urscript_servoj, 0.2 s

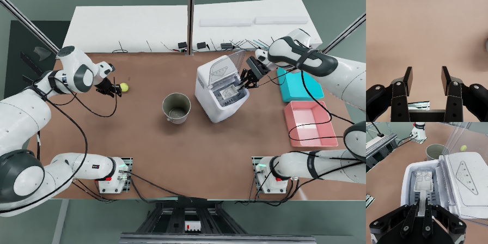R joints -1 -5 13 -126 34 112 -118, 454 -293 287, -20 49 -85, 91 41 2, 19. L joints -4 -21 -1 -144 -9 122 0, 413 457 273, 0 -12 -99, -1 -99 12, 45. Camera -31 43 1066, 32 1 -95, 0 -100 -1
servoj([-0.0117, -0.0796, 0.2339, -2.1956, 0.5957, 1.9548, -2.0577]) # right
rq_move(201) # right
servoj([-0.0676, -0.3749, -0.0119, -2.5123, -0.1539, 2.1345, 0.0022]) # left
rq_move(125) # left

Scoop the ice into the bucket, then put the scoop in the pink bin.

servoj([-0.0118, -0.0902, 0.2336, -2.2048, 0.5967, 1.9568, -2.0579]) # right
rq_move(254) # right
rq_move(127) # left
